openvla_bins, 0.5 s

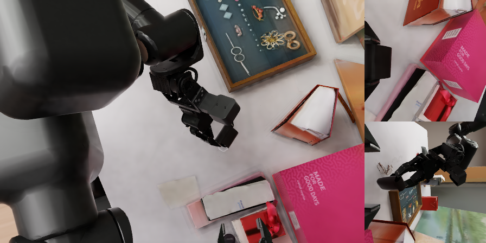R 125 219 973, -15 -93 34, 99 -14 6, 72. L 93 27 1070, 53 52 68, -54 82 -21, 49. Camera 1190, 0 -19 -98

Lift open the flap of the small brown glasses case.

128 127 129 129 128 128 171 114 100 113 96 162 178 111
